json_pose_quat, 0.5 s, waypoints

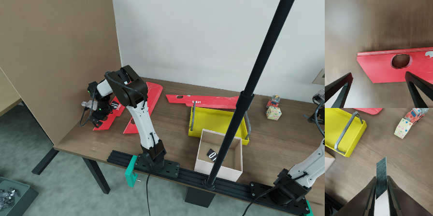R 287 -370 225, 42 27 -87, 53 -85 -1, 16. L 166 626 63, 1 35 -94, 100 0 2, 93. Camera -355 126 725, 72 20 -67, 27 -96 0
{"right": {"position": [0.287, -0.370, 0.225], "rotation": [0.076, -0.930, -0.263, -0.246], "gripper": 0.016}, "left": {"position": [0.166, 0.626, 0.063], "rotation": [0.119, -0.694, -0.698, -0.129], "gripper": 0.093}}

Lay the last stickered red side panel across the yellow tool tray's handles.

{"right": {"gripper": 0.000}, "left": {"position": [0.159, 0.648, 0.019], "rotation": [0.120, -0.701, -0.693, -0.121], "gripper": 0.094}}
